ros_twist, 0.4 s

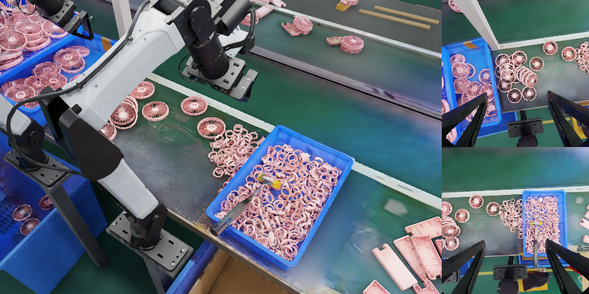R 270 -256 319, 46 -1 -89, -3 -100 -1, 98. L 279 228 301, 46 -5 -89, -12 -99 0, 98. Camera -215 -559 775, 55 36 -75, 55 -84 0

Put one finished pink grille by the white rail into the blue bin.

right_twist: {linear: {x: 0.000, y: 0.000, z: 0.000}, angular: {x: 0.00, y: 0.00, z: 0.00}}
right_gripper: {position: 0.098}
left_twist: {linear: {x: 0.032, y: -0.093, z: -0.058}, angular: {x: 0.01, y: 0.02, z: -0.35}}
left_gripper: {position: 0.098}
